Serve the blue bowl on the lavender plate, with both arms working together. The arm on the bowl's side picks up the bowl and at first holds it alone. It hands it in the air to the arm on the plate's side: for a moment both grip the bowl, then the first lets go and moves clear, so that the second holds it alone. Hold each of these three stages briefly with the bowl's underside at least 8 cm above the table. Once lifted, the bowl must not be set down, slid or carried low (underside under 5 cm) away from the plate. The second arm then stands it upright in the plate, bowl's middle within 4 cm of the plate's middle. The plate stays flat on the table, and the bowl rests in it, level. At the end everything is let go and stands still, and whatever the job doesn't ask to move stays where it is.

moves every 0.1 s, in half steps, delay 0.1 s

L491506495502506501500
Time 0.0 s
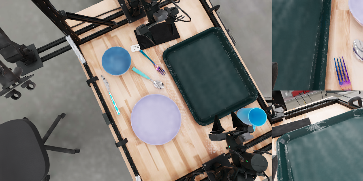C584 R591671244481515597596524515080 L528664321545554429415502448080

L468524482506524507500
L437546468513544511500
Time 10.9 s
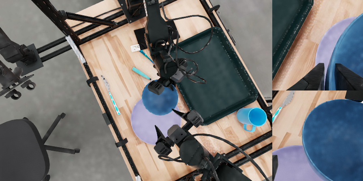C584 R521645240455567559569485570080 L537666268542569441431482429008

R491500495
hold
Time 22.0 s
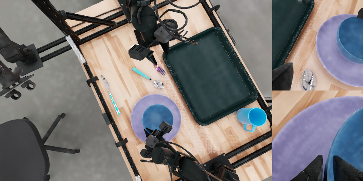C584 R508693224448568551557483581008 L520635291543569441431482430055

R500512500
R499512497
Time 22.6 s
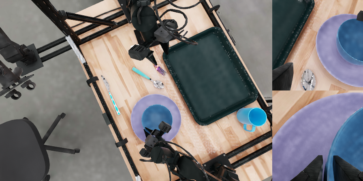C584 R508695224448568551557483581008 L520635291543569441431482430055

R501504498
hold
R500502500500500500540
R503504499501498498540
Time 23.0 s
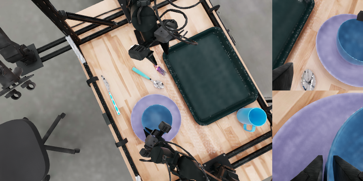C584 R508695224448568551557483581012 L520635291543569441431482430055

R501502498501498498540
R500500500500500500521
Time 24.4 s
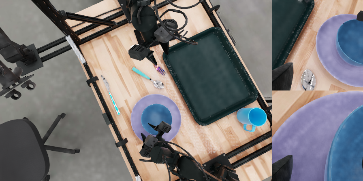C584 R508694224448569551557483581056 L520635291543569441431482430055

R495394502
R505386498
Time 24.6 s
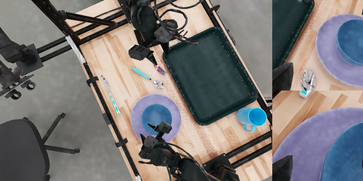C584 R507685225448569551557483581056 L520635291543569441431482430055

R513398494
R513434494
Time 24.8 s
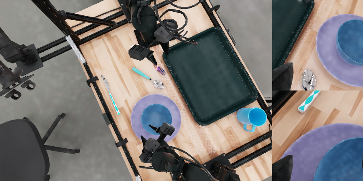C584 R508674224448569551557483581056 L520635291543569441431482430055

R507472498
R503496499
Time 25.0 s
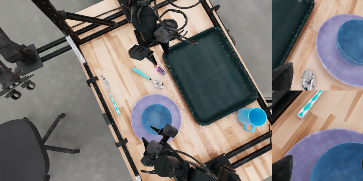C584 R509669224448569551556483581056 L520635291543569441431482430055

hold
hold
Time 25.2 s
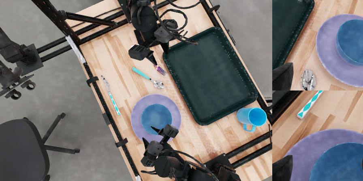C584 R509668224448569551556483581056 L520635291543569441431482430055

hold
hold
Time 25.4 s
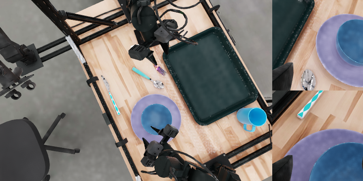C584 R509668224448569551556483581056 L520635291543569441431482430055

hold
hold
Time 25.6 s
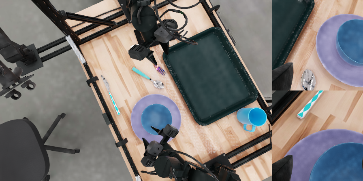C584 R509668224448569551556483581056 L520635291543569441431482430055

hold
hold
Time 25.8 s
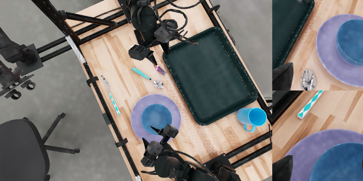C584 R509668224448568551556483581056 L520635291543569441431482430055

hold
hold
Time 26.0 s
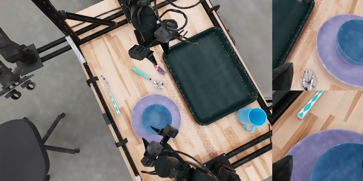C584 R509668224448568551556483581056 L520635291543569441431482430055

hold
hold
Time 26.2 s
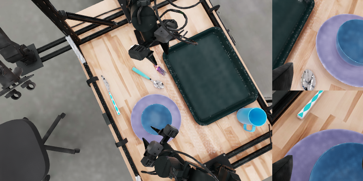C584 R509668224448568551556483581056 L520635291543569441431482430055

done
